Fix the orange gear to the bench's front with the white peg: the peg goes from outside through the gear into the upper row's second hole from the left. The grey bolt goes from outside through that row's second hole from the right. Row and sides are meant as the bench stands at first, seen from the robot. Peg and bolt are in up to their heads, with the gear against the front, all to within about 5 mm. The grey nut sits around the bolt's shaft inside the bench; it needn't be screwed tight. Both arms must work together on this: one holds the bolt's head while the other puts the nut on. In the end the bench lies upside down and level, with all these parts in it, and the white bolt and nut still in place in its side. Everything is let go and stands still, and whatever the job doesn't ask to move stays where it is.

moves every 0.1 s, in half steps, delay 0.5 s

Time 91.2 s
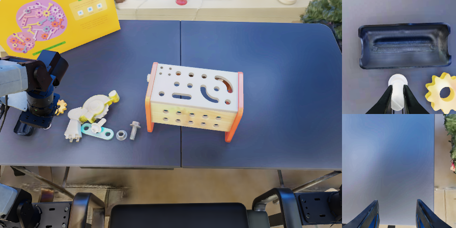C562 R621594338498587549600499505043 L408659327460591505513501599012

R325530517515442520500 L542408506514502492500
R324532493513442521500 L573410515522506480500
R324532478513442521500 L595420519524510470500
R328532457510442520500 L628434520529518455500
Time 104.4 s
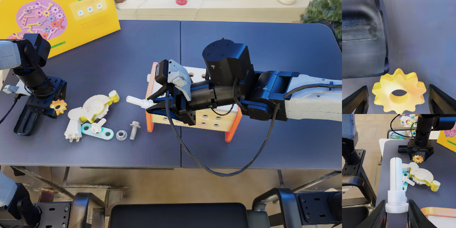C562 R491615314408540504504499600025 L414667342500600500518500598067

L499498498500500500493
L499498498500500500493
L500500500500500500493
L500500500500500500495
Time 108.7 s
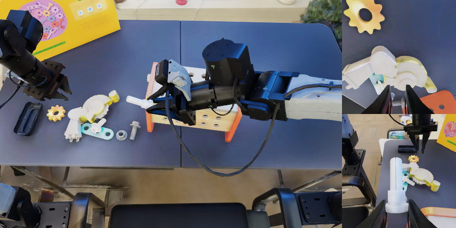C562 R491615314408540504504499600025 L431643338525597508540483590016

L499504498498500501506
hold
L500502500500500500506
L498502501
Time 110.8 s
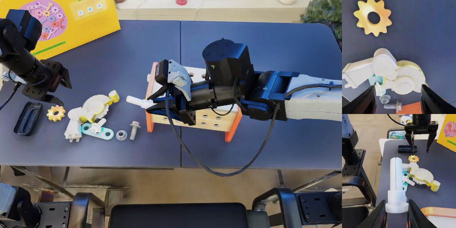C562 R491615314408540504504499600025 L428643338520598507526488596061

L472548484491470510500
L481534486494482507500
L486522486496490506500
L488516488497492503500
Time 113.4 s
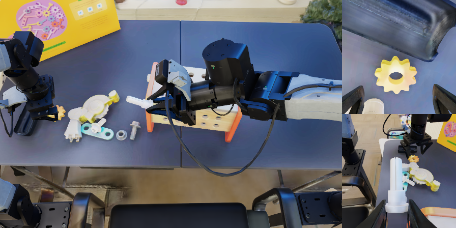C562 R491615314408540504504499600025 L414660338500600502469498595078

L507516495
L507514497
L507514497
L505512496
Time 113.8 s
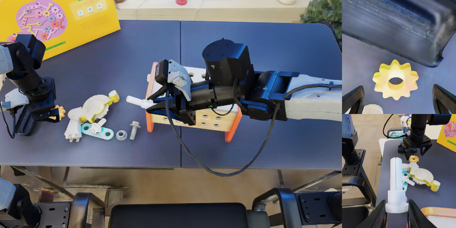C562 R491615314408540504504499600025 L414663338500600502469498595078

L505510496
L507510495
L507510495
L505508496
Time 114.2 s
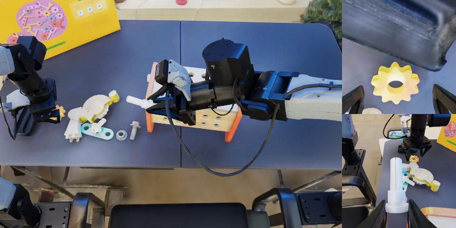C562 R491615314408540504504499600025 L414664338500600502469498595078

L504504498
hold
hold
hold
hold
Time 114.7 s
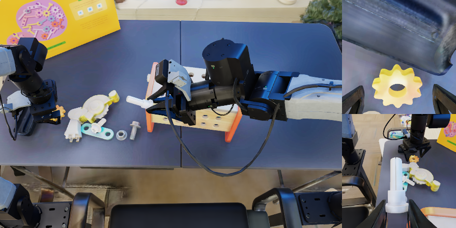C562 R491615314408540504504499600025 L414665337500600501469499595078

hold
hold
L500482500
L500464500
L500442506
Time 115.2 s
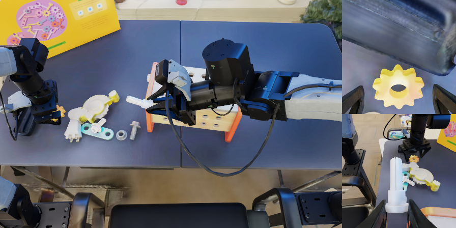C562 R491615314408540504504499600025 L415666337500600500469500595078

L500420522508500499500
L501420528514500498500
L501428528517500499500
L500448522514500498500
L499460518513500499500
L500468515511500500500
L500468515511500500500
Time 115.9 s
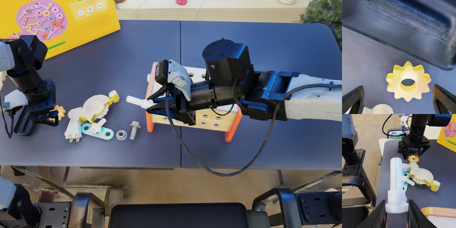C562 R491615314408540504504499600025 L415661335500600494469505595078

L500468515511500500500
L500468515511500500500
L500472515511500500500
L499482509506500500500
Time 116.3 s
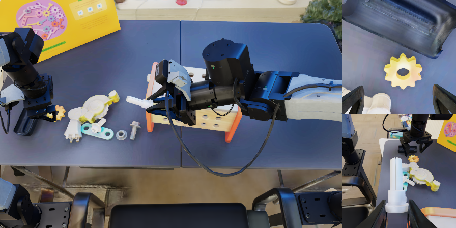C562 R491615314408540504504499600025 L415657336500600496469503595078

L499494503
hold
hold
hold
L500514500
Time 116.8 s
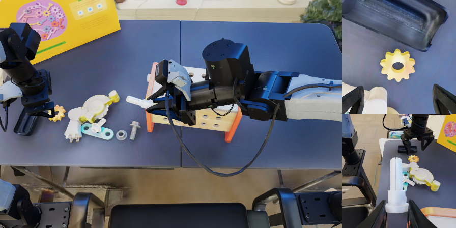C562 R491615314408540504504499600025 L415653337500600501469499595078

L502528499
L502542495
L502554484494500500500
L503554477489500500500
L502552478489500500500
L502552480489500500500
L503552477487500499500
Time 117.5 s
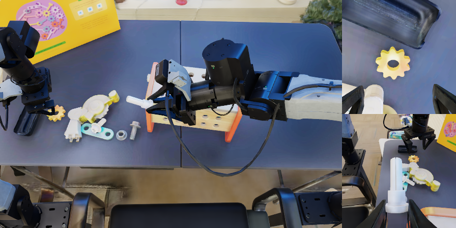C562 R491615314408540504504499600025 L415654340500600505469495595078

L503546477487500499500
L502544478489500500500
L502546480489500500500
L503544477489500500500
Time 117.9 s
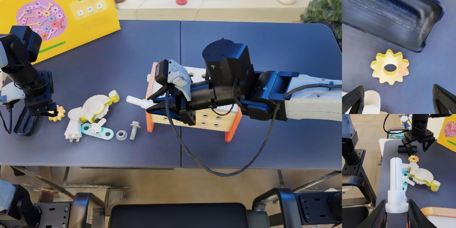C562 R491615314408540504504499600025 L415657340500600506469494595078

L503542477487500499500
L503538477487500501500
L502536478489500500500
L502534480489500500500
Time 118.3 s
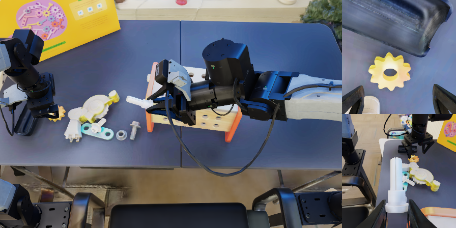C562 R491615314408540504504499600025 L415660340500600506469495595078

L502532478489500500500
L502532478489500500500
L502532478489500500500
L501524482491500499500
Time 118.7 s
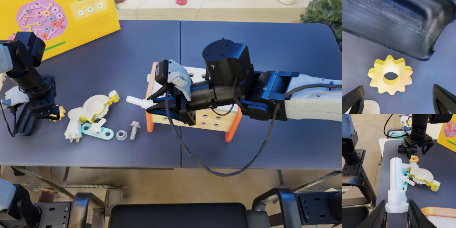C562 R491615314408540504504499600025 L415661339500600505469495595078

L502514490
L501504497
hold
hold
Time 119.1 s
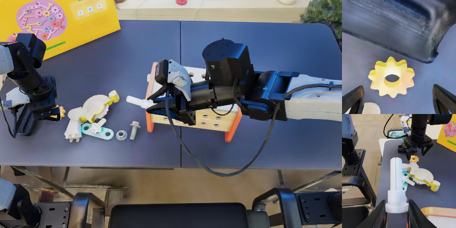C562 R491615314408540504504499600025 L415663338500600504469497595078

hold
L502484499
L502466499
L502444504
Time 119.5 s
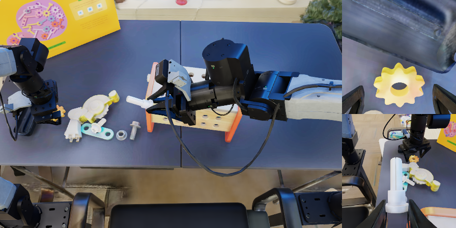C562 R491615314408540504504499600025 L415665337500600501469499595078

L501420519508500499500
L502420530514500498500
L502428530517500499500
L501448523514500498500
L501460519513500499500
L501464519513500499500
L501466519511500500500
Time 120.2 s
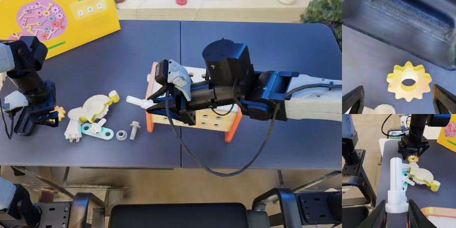C562 R491615314408540504504499600025 L415660334500600495469505595078

L501466519513500499500
L501466519513500499500
L502472514511500500500
L501482508
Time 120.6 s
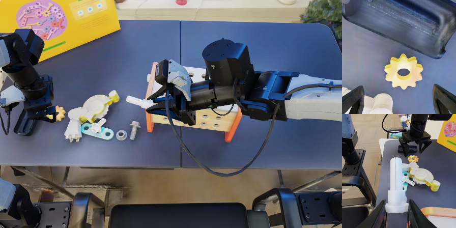C562 R491615314408540504504499600025 L415657335500600496469504595078

L501494502
hold
hold
L500514500
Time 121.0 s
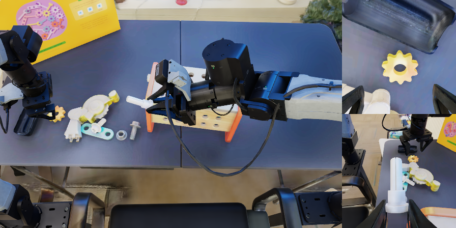C562 R491615314408540504504499600025 L415654336500600500469500595078

L502528499
L501542493
L499554483494498500500
L499554477489498500500
L500550478489498500500
L500550478489498500500
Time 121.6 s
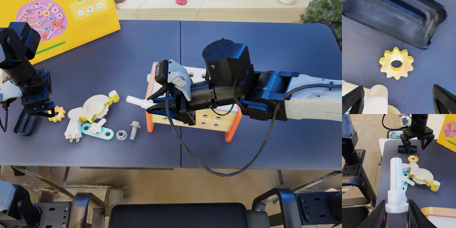C562 R491615314408540504504499600025 L415653338500600502469498595078

L500552478487500501500
L499546477487500499500
L500546478487500501500
L500546478489500500500
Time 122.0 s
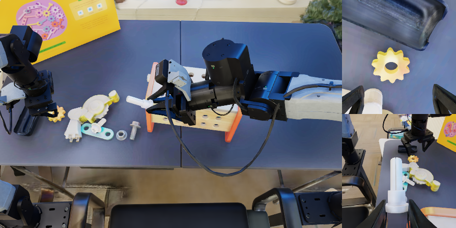C562 R491615314408540504504499600025 L415656339500600506469495595078

L500544478489500500500
L498542475487500501500
L499540477487500501500
L499538477487500501500
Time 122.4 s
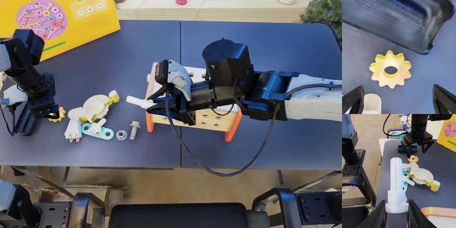C562 R491615314408540504504499600025 L415659339500600506468495595078

L499536477489500500500
L499534477489500500500
L499532477489500500500
L499524483491500499500
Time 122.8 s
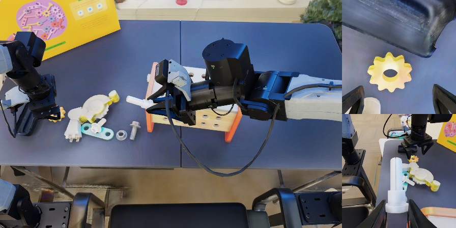C562 R491615314408540504504499600025 L416661339500600506468495595078

L499514492
L499506498
hold
hold
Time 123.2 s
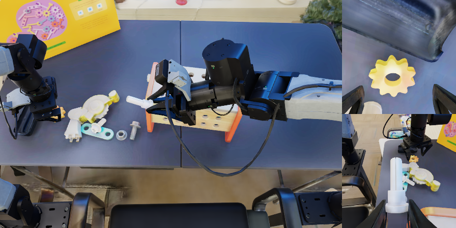C562 R491615314408540504504499600025 L416663338500600504468496595078

hold
hold
L500484500
L500466500
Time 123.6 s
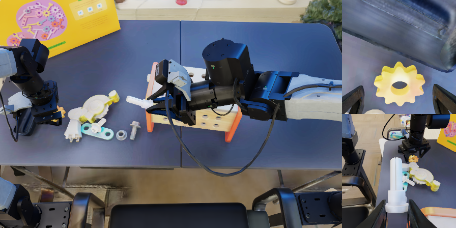C562 R491615314408540504504499600025 L415665336500600501468499595078

L502442504
L501420517508500499500
L501420528514500498500
L502428530515500500500
L503448523513500499500
L501460519513500499500
L501466517513500499500
L501466517511500500500
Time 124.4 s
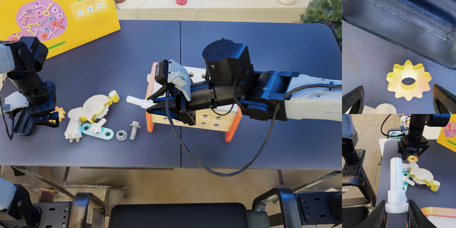C562 R491615314408540504504499600025 L415661333500600495468505595078

L501468517511500500500
L501468517511500500500
L500474515511500500500
L499482509506500500500
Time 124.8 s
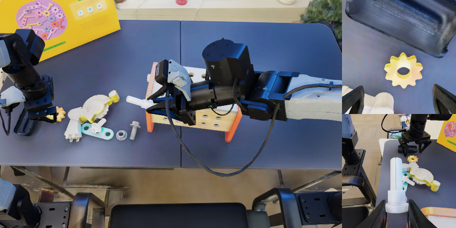C562 R491615314408540504504499600025 L415657334500600496468504595078

L500494504
hold
hold
hold
L501514497
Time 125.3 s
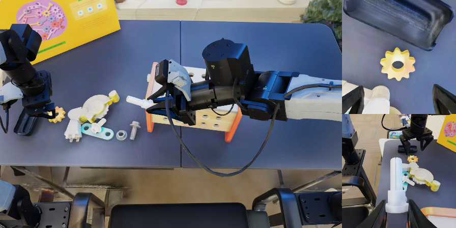C562 R491615314408540504504499600025 L415653336500600501468499595078

L501528497
L499544492497498499500
L499554483494496500500
L501554476491498499500
L501552476489498500500
L499550477489498500500
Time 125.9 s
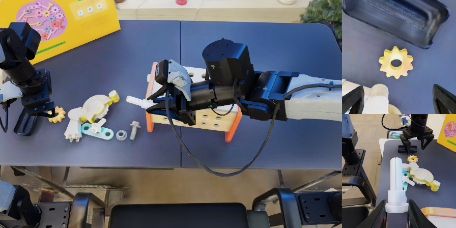C562 R491615314408540504504499600025 L416653338500600503468497595078

L500548478489498500500
L499544477487498501500
L500544478487498501500
L500544478489498500500
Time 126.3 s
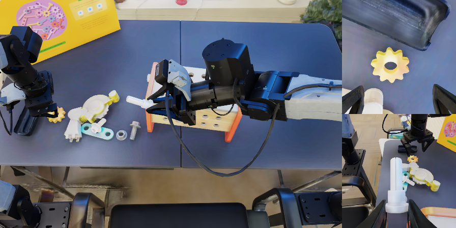C562 R491615314408540504504499600025 L416656338500600506468495595078

L499542477489498500500
L499540477489498500500
L500538478489498500500
L499536477487498501500
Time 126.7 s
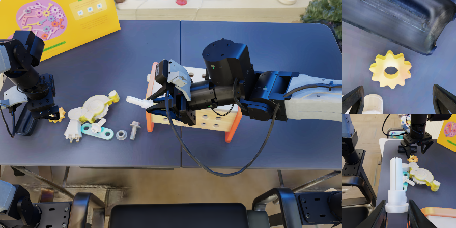C562 R491615314408540504504499600025 L416659338500600506468495595078

L499532477487498501500
L499530477489498500500
L499530477489498500500
L499530477489498500500
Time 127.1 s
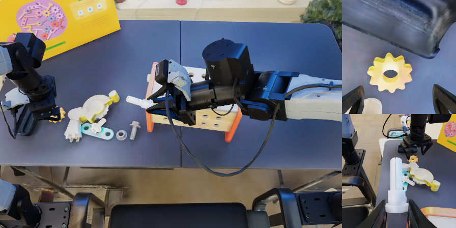C562 R491615314408540504504499600025 L416661338500600506468495595078

L499524483491498499500
L499514492
L501506497
hold
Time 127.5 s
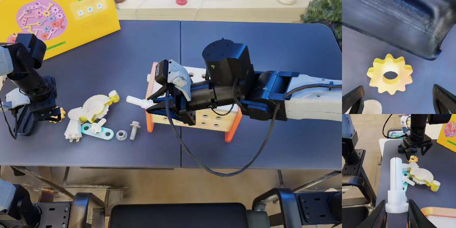C562 R491615314408540504504499600025 L416662338500600505468496595078

hold
hold
hold
L500482500
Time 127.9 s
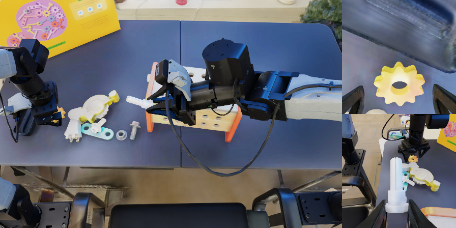C562 R491615314408540504504499600025 L416665336500600501467499594078

L500464500
L500442504
L500420520509500501500
L499420529515500500500
L499428529515500500500
L501448523513500501500
L500462520513500501500
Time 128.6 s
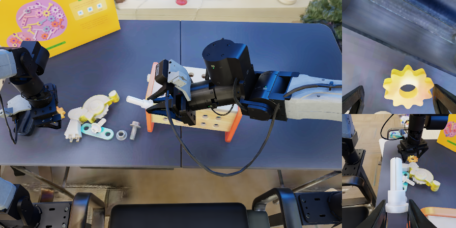C562 R491615314408540504504499600025 L416665333500600496467504594078

L499466518512500502500
L499466518512500502500
L499468518512500502500
L499468518512500502500
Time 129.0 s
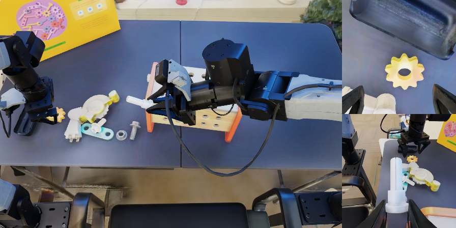C562 R491615314408540504504499600025 L416657333501600496467504594078

L497474514511500500500
L497484508
L499494503
hold
hold
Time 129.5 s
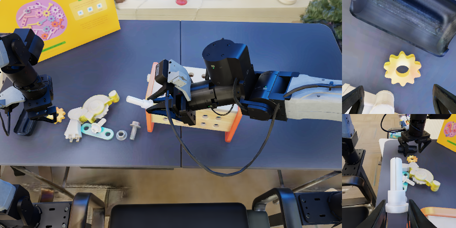C562 R491615314408540504504499600025 L416656334501600498466502594078

hold
hold
L499514498
L499528498
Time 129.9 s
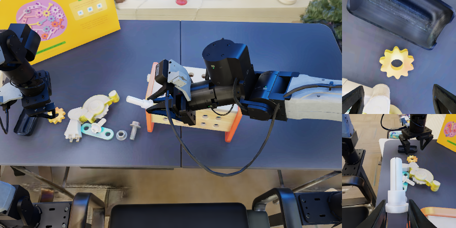C562 R491615314408540504504499600025 L416653336501600501466499594078

L500542494498498501500
L499554483494498500500
L499554477490498502500
L499552477489498500500
L499550477487498501500
L499550477487498501500
L499544477487498501500
L497544477489498500500
